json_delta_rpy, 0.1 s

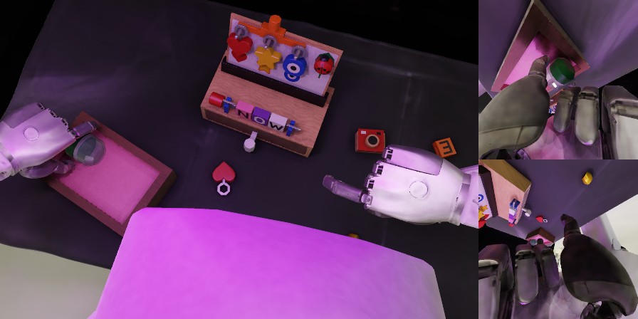R 338 -118 188, 25 33 -91, -26 -88 -39, 64, tips -57 -58 201, -54 -135 201, -26 -77 97, -6 -78 92, 12 -86 82. L 346 366 72, 28 4 -96, 91 -33 25, 64, tips -55 61 197, -54 138 198, -27 81 94, -5 83 90, 13 89 80. Camera 174 24 794, 27 6 -96, 21 -98 0

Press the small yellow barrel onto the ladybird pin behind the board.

{"right": {"grip": 0.70}, "left": {"position": {"x": -4.9, "y": -0.9, "z": 17.0}, "grip": 0.67}}
